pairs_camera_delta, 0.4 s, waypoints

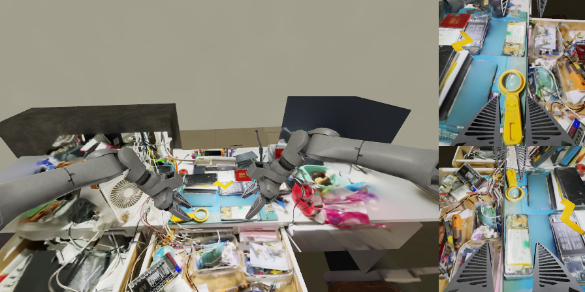R 110 242 716, -47 74 47, -2 -54 84, 91. L -131 274 733, 52 67 52, 13 54 -83, 50. Base. Camera 666, -1 -84 -54

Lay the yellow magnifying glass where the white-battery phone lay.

R: position x=+0 y=+0 z=+0 rotation rx=+0.0 ry=+0.0 rz=-0.1 grip=+1 | L: position x=-1 y=+12 z=+8 grip=+1 | base forward=+0 left=+0 turn_left=+0.0
